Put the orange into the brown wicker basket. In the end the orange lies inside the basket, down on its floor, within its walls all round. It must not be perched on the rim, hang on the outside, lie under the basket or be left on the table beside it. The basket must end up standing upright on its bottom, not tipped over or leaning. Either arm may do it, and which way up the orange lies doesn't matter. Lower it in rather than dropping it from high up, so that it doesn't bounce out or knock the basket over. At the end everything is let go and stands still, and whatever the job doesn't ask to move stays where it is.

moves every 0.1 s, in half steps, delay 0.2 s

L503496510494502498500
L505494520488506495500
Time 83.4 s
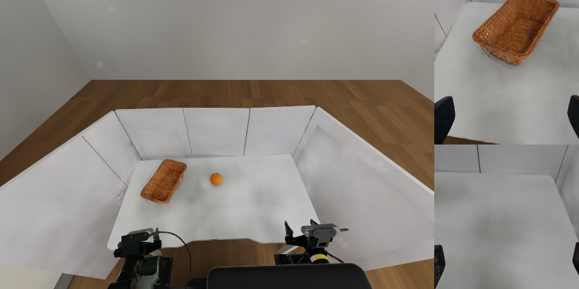C549 R581681302497546589600496505100 L421687293483560579598502519100

L517484555472512490500
L527472588461518486500
L541470624459520486500
L556472645461520484500
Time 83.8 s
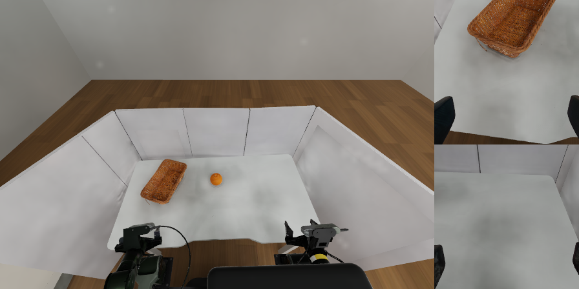C549 R581681302497546589600496505100 L423686301491574566599501513100

L566486652467518488500
L568496652472516492500
L576512646478514493500
L582520645480512493500
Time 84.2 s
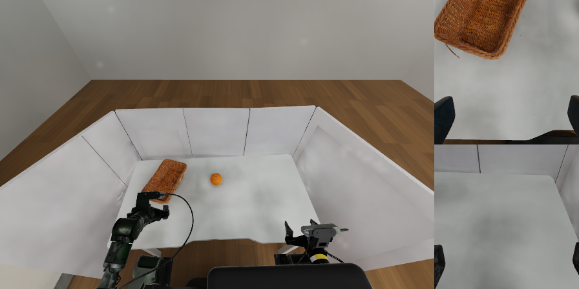C549 R581681302497546589600496505100 L432684325501587549600497502100

L591532637484510493500
L595540633486510493500
L601550624488510491500
L603554620490510493500
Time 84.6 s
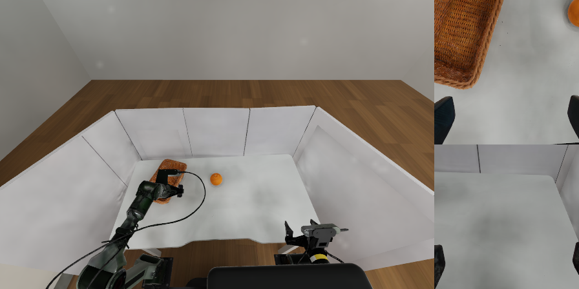C549 R581681302497546589600496505100 L443690345505592538600496497100

L610564610492510494500
L612570604494508494500
L613576596494508492500
L615582591496508492500
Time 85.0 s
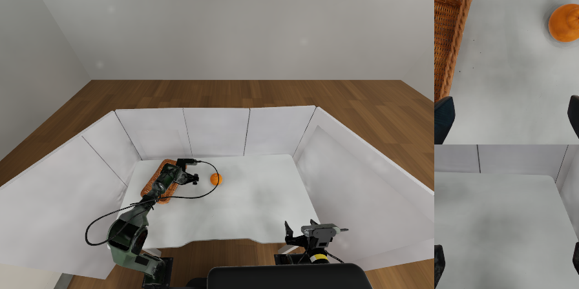C549 R581681302497546589600496505100 L459701363508595531599495491100

L618586581496508492500
L620590573498506492500
L611584558500506492500
L600576548500504494500
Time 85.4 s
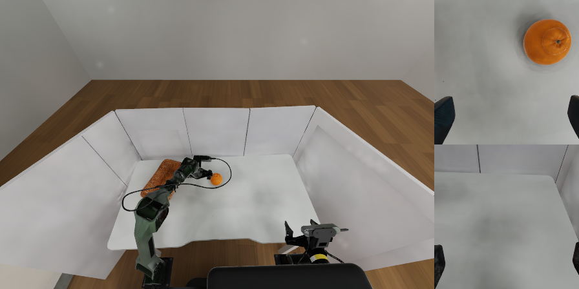C549 R581681302497546589600496505100 L476716377511596527599493487100

L574554532500504494500
L555534523502502494500
L533516514
L522502509502500494500
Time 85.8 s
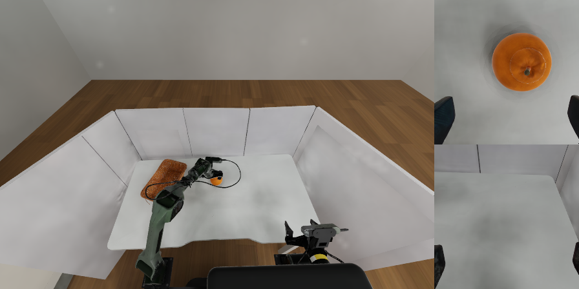C549 R581681302497546589600496505100 L488728383513596526598491484100

L516498505
L514496503
L514498503
L514498503
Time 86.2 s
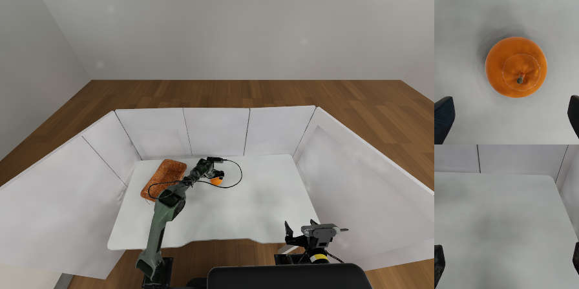C549 R581681302497546589600496505100 L489729384513596526598491484100

L512498503
L508500500
L506500500
hold
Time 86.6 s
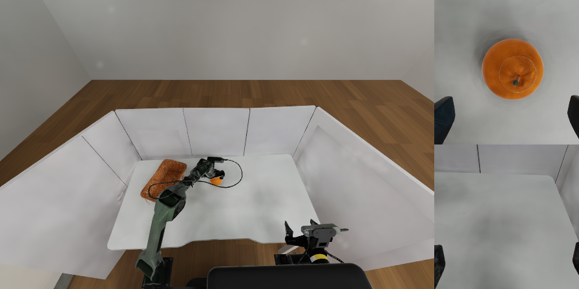C549 R581681302497546589600496505100 L490728384515595527598489484100

hold
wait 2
L500514504
L501526510
L505548518
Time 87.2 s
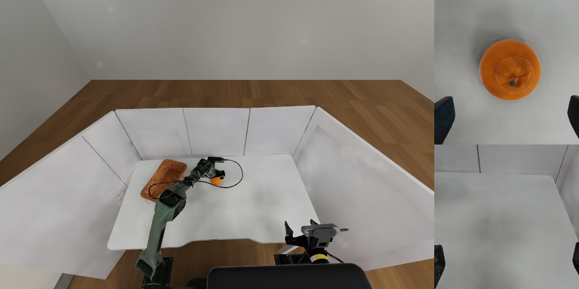C549 R581681302497546589600496505100 L491729384515595527598489484100

L507566526
L506572528
L506572528
L505560524
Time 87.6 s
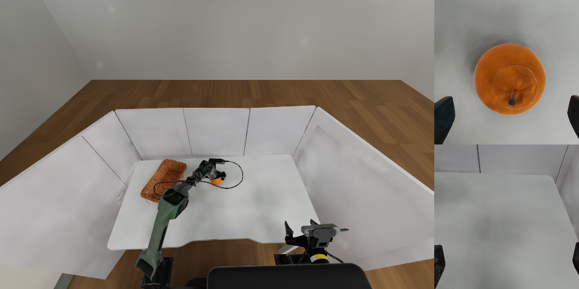C549 R581681302497546589600496505100 L493740387515595526598489484100

L503548520
L499532516
L497518514
L495508510
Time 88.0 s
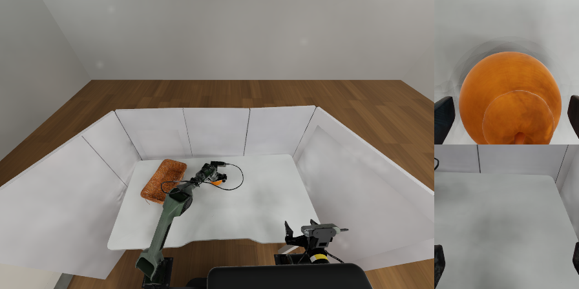C549 R581681302497546589600496505100 L494749389515595526598489484100

L496500508
L494498506
L494498506
L494500504
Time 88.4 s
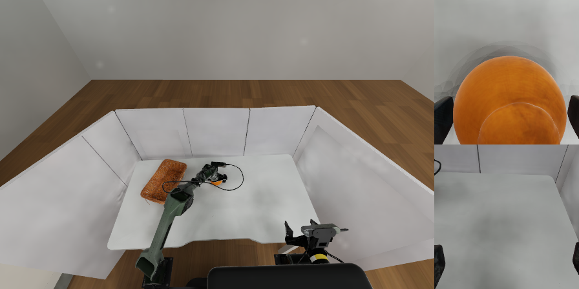C549 R581681302497546589600496505100 L494749390515595527598489484100

L494500504
L494500504
L494500502
L496500502
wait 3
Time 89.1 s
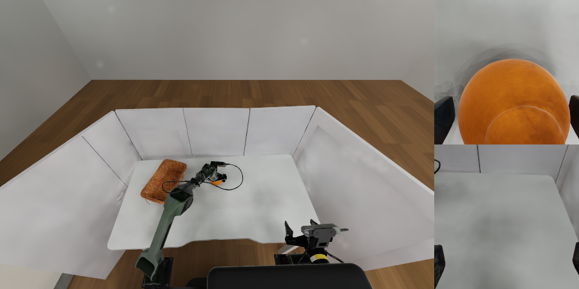C549 R581681302497546589600496505100 L493749391515595527598489484100

L500500500500498502460
L500500498500498502460
L500500500500500502460
L498500500500500502460
L498500500500500502460
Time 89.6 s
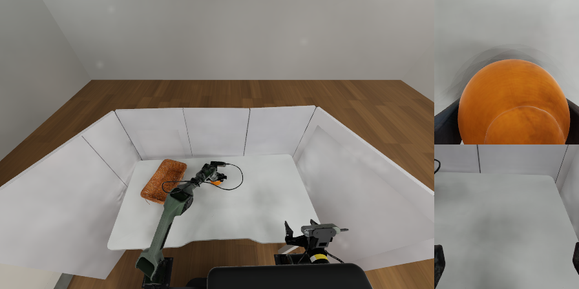C549 R581681302497546589600496505100 L494749391515595527598489484074

L498500498500500502460
L496482498
L496464498
L480418497498490500490
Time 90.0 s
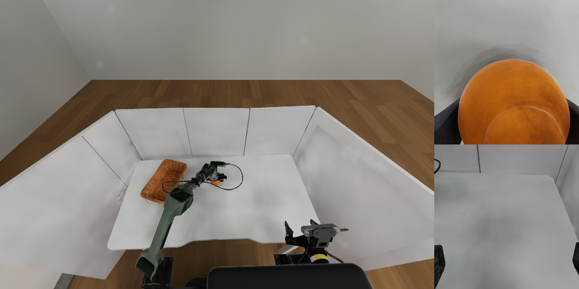C549 R581681302497546589600496505100 L493749391514595527598489485074

L466374498500482498490
L428356498500466494490
L392360496500456494490
L358394490496448494490
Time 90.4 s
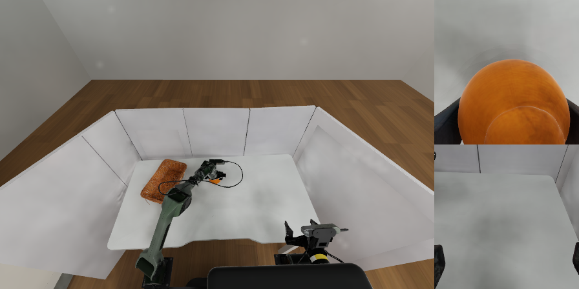C549 R581681302497546589600496505100 L490735390513596526599489492074

L339428483494446496490
L331452479492446496490
L331464477492446496490
L331472477492448496490
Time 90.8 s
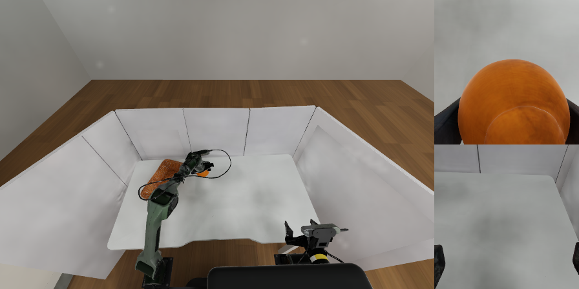C549 R581681302497546589600496505100 L465720389507596529596486522074

L333478477494448496490
L333486475494448496490
L335494475494448494490
L355504476494454494490
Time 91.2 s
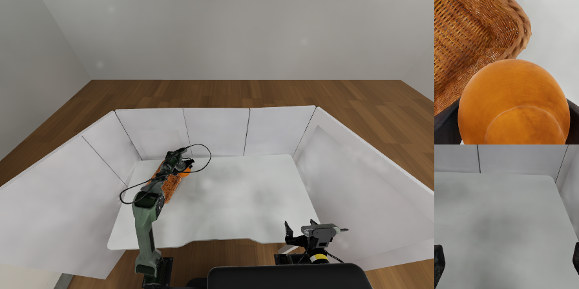C549 R581681302497546589600496505100 L433716386500596527583486553074

L375512477494458494490
L419516481494470494490
L453520485496480494490
L483518489496490496490
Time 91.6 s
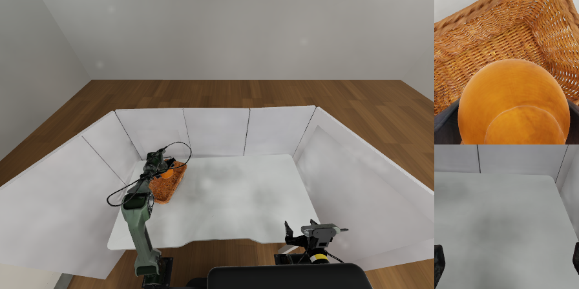C549 R581681302497546589600496505100 L413717384495597525570486570074

L498516492496494496490
L504510496
L506508496
L506506496
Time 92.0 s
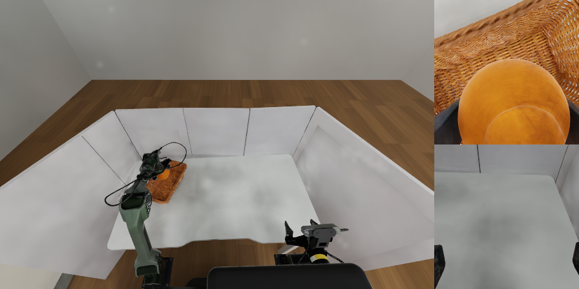C549 R581681302497546589600496505100 L410719383495597523567486573074

L506504496
L504504496
L504504496
hold
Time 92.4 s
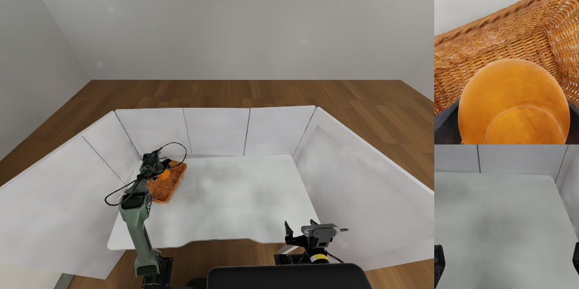C549 R581681302497546589600496505100 L411719383496597523567486573074

hold
hold
hold
hold
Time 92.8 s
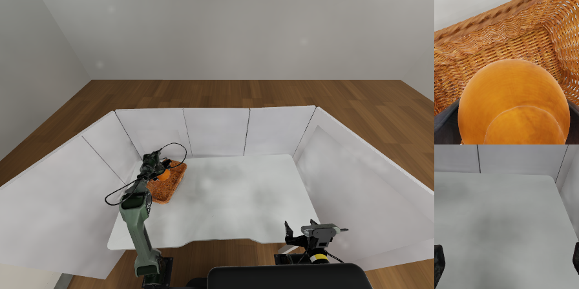C549 R581681302497546589600496505100 L411720382496597523566486573074

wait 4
L500512502
L500528502
L498558502502502500490
L498582504
L498594504
L498594504
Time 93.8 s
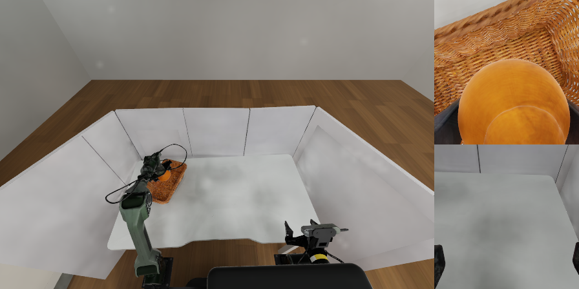C549 R581681302497546589600496505100 L411728383496597524567485573074

L496578504
L496564504
L496544502
L496530502
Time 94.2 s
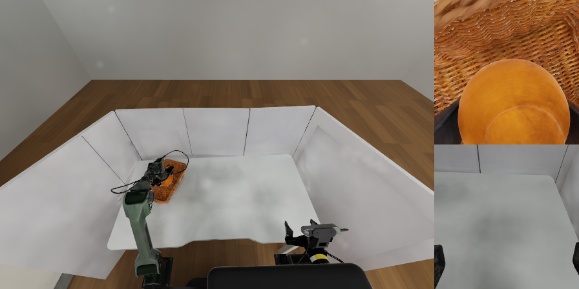C549 R581681302497546589600496505100 L412740383497597524567485573074

L494518500
L496512500
L496508498
L494508498
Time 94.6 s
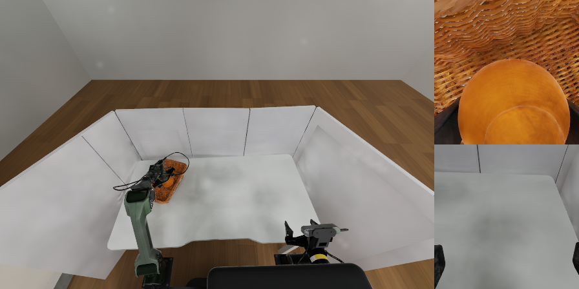C549 R581681302497546589600496505100 L412742383497597524567484572074

L494508498
L496508496
L496506498
L498504498
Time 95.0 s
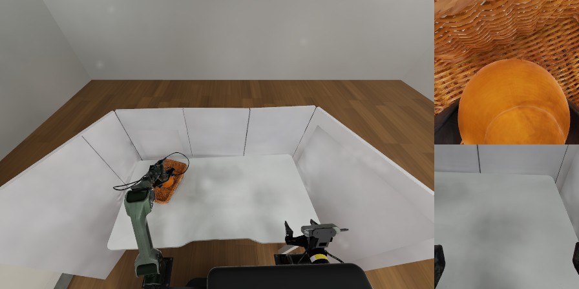C549 R581681302497546589600496505100 L411743383497597524567484573074

L498502500
hold
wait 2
L500498500500502500527
L500498500500502500527
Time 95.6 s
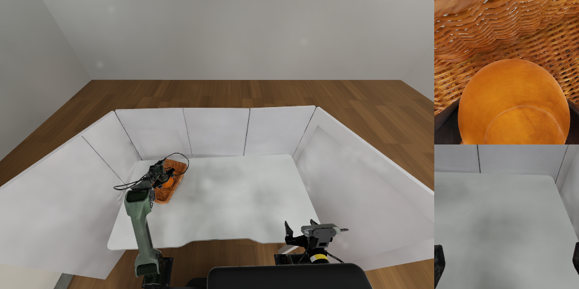C549 R581681302497546589600496505100 L411744383497597524567485573076

L500498500500500500521
hold
hold
hold
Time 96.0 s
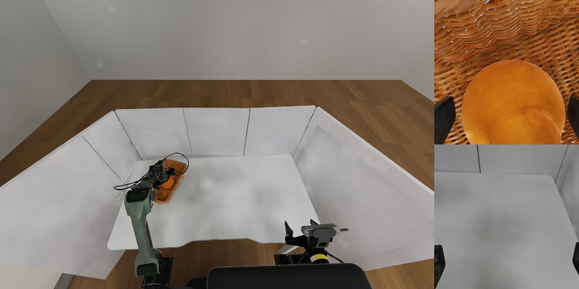C549 R581681302497546589600496505100 L411744383497597524567485573099

hold
L500482498
L500466496
L503424490
L503388484
L503364480
L503356476
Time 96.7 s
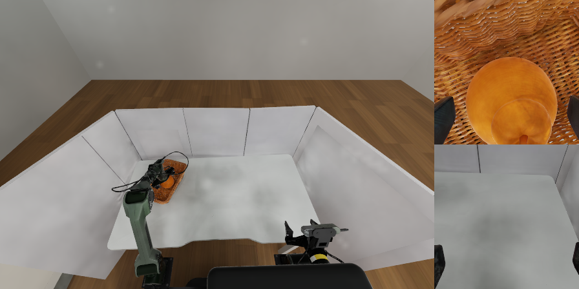C549 R581681302497546589600496505100 L411732382496597524567485573099

L505388478
L505418480
L505458486
L505480490
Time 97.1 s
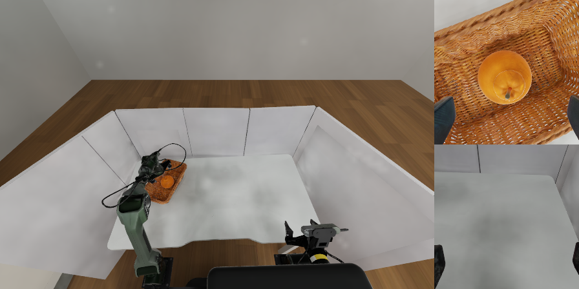C549 R581681302497546589600496505100 L411715380496597525567484573099

L504490494
L504492496
L504492496
L504492498
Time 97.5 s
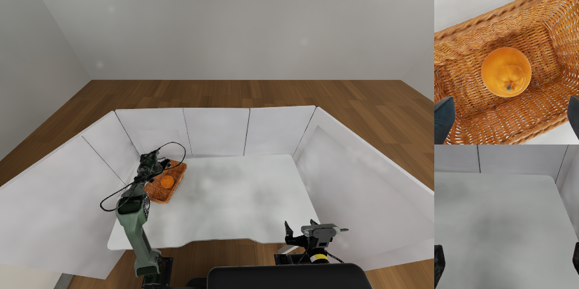C549 R581681302497546589600496505100 L411714379496597524567485573099

L504492498
L502494500
hold
hold
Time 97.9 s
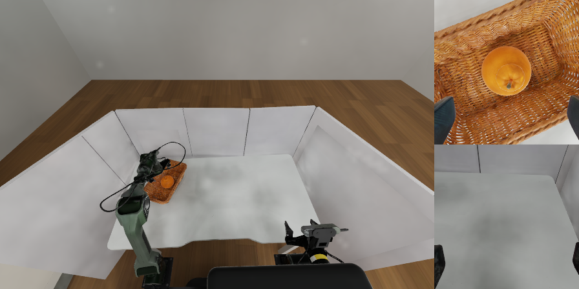C549 R581681302497546589600496505100 L411713379496597524567485573099

hold
hold
hold
hold
